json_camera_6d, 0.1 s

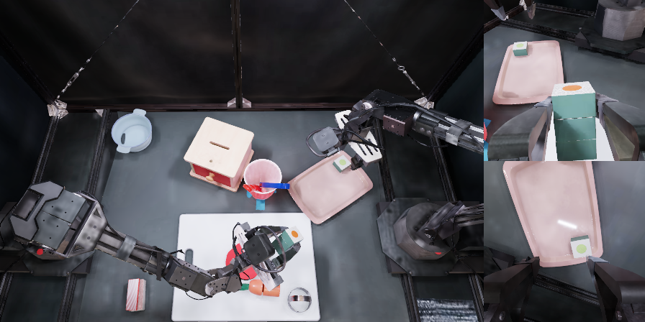R 279 -10 909, 1 53 85, -34 -80 50, 51. L 111 181 804, 84 -32 44, 50 78 -38, 36. Camera 937, -2 -45 -89
{"right": {"position": [0.279, -0.010, 0.909], "rotation": [-0.941, 0.294, -0.167, -0.338, -0.799, 0.498], "gripper": 0.051}, "left": {"position": [0.111, 0.181, 0.804], "rotation": [0.222, -0.541, -0.811, 0.495, 0.779, -0.384], "gripper": 0.036}}

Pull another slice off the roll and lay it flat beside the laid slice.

{"right": {"position": [0.256, 0.002, 0.875], "rotation": [-0.983, 0.128, -0.134, -0.181, -0.815, 0.551], "gripper": 0.051}, "left": {"position": [0.111, 0.181, 0.804], "rotation": [0.222, -0.541, -0.811, 0.495, 0.779, -0.385], "gripper": 0.000}}
